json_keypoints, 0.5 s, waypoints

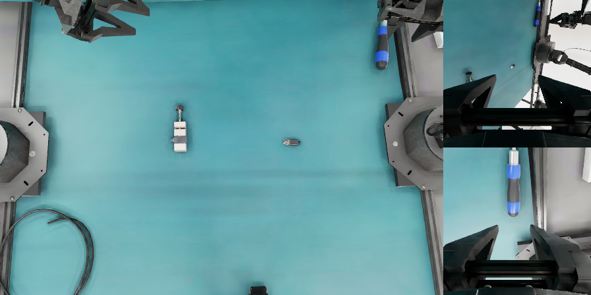R 213 -388 105, -8 0 -100, -16 -99 2, 46. L 186 137 231, 0 -83 -55, 1 -55 83, 63. Camera -153 -2 784, 20 -1 -98, -3 -100 0
{"right": {"points": [221.8, -387.6, 224.9, 217.7, -355.4, 104.7, 207.4, -420.8, 105.8]}, "left": {"points": [185.5, 236.5, 297.6, 186.2, 113.5, 265.9, 185.6, 159.6, 196.5]}}

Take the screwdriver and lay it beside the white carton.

{"right": {"points": [224.7, -386.1, 230.6, 222.4, -352.8, 110.6, 212.2, -419.3, 111.2]}, "left": {"points": [185.5, 236.5, 297.5, 186.2, 113.4, 266.0, 185.7, 159.7, 196.2]}}
